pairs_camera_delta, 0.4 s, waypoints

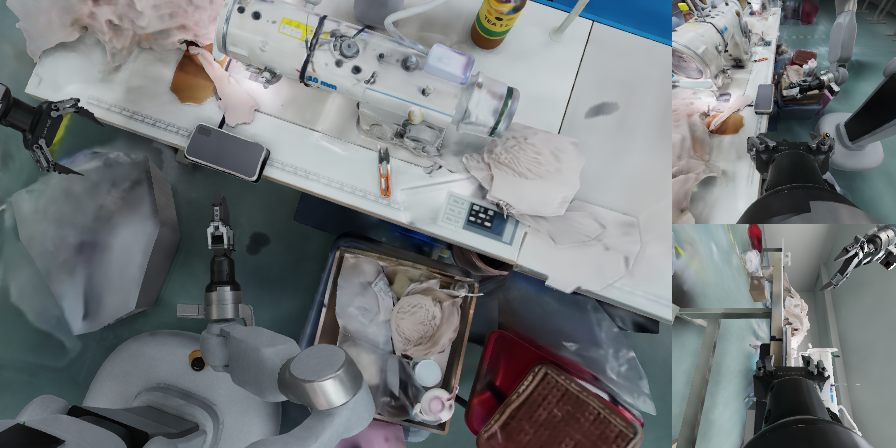R -234 -53 1217, -6 -99 15, 1 -15 -99, 64. L -447 -135 1111, 56 32 76, -34 93 -14, 96. Camera 1211, 0 -15 -99

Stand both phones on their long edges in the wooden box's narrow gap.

R: position x=-3 y=-50 z=+7 rotation rx=+0.3 ry=+0.3 rz=+0.2 grip=-12 | L: grip=+1
